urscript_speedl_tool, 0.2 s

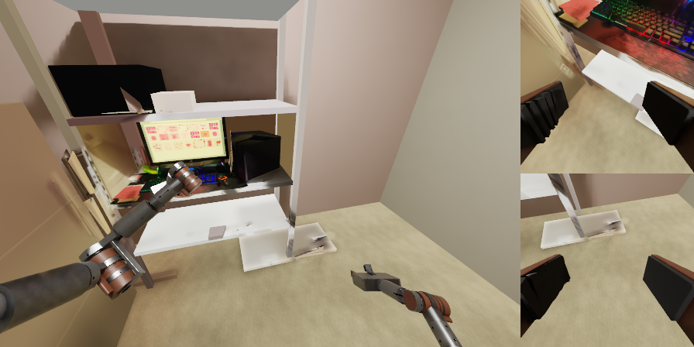R 455 804 506, -1 68 73, 100 2 0, 72. L -422 459 661, -50 72 48, 68 -1 73, 72. Base. Camera 565, -1 47 88, 100 2 0

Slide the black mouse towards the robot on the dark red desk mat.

speedl(in_tool([0.000, 0.000, 0.000, 0.00, 0.00, 0.00]), a=5) # right
rq_move(0) # right
speedl(in_tool([0.000, 0.000, 0.000, 0.00, 0.00, 0.00]), a=5) # left
rq_move(0) # left
set_base([0.047, -0.016, -0.05])
